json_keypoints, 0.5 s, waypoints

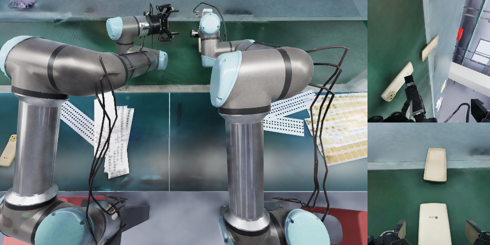R 889 -100 37, 64 -3 -77, -4 -100 0, 88. L 845 35 157, 53 -79 -32, 50 -2 87, 87. Camera 76 0 769, 39 1 -92, 1 -100 -1
{"right": {"points": [811.8, -97.1, 129.4, 891.0, -46.6, 37.4, 886.6, -154.1, 37.5]}, "left": {"points": [781.5, 129.7, 195.4, 871.6, 34.3, 203.4, 817.8, 36.3, 110.3]}}

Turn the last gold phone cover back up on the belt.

{"right": {"points": [811.7, -97.2, 139.4, 891.2, -46.6, 47.6, 886.4, -154.1, 47.3]}, "left": {"points": [781.6, 130.2, 196.0, 871.2, 34.3, 204.2, 817.5, 36.5, 111.0]}}
